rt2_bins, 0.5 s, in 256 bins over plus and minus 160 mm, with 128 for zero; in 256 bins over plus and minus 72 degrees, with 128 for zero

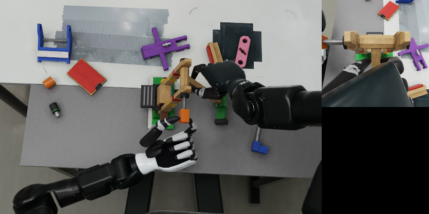R 450 -42 191, 3 64 -77, 100 -1 2, 15, tips -12 77 195, -5 112 194, -15 81 136, -37 91 130, -58 103 126. L 349 -22 229, 71 -19 68, -1 -97 -25, 19, tips 18 63 195, 27 136 187, 33 95 136, 54 101 128, 77 112 122. Camera 129 26 1140, 26 1 -96, 3 -100 0

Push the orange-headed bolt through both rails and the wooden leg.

0 128 128 128 128 128 128 255 128 128 128 128 128 128 128 128 128 128 128 128 128 128 128 139 128 128 128 128 128 255 128 128 128 128 128 128 128 128 128 128 128 128 128 128 128
